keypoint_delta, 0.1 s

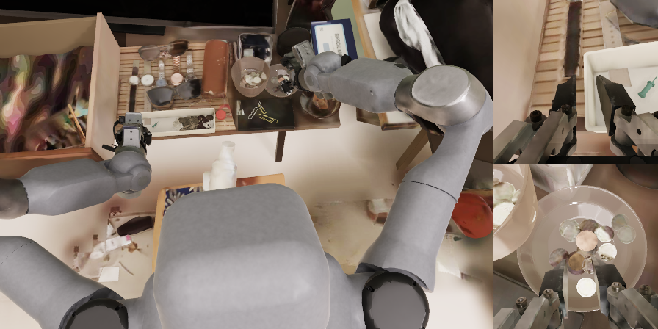R 96 1112 740, -27 85 44, 86 0 51, 25. L -338 1105 613, -19 60 78, 97 22 7, 19. Camera 1139, -1 92 40, 100 1 0

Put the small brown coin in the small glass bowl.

R499499500497500498505500502 L500500500505501500496499500
